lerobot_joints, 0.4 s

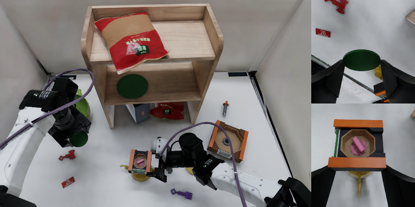R joints 39 87 37 22 -42 -18, 225 19 104, 8 93 -35, 100 -9 -1, 78. L joints -6 92 90 -78 -11 -54, 297 278 183, 18 18 -97, 76 -65 2, 63. Camera 0 11 831, 56 -2 -83, -1 -100 2
{"right_j1.pos": 39.4, "right_j2.pos": 86.9, "right_j3.pos": 37.3, "right_j4.pos": 22.2, "right_j5.pos": -42.0, "right_j6.pos": -18.5, "right_grip.pos": 88, "left_j1.pos": -6.5, "left_j2.pos": 92.4, "left_j3.pos": 89.9, "left_j4.pos": -78.0, "left_j5.pos": -11.2, "left_j6.pos": -54.2, "left_grip.pos": 71}

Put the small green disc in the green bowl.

{"right_j1.pos": 39.5, "right_j2.pos": 88.4, "right_j3.pos": 37.8, "right_j4.pos": 23.0, "right_j5.pos": -45.8, "right_j6.pos": -21.4, "right_grip.pos": 42, "left_j1.pos": 3.7, "left_j2.pos": 109.1, "left_j3.pos": 105.0, "left_j4.pos": -63.4, "left_j5.pos": -15.6, "left_j6.pos": -34.2, "left_grip.pos": 59}
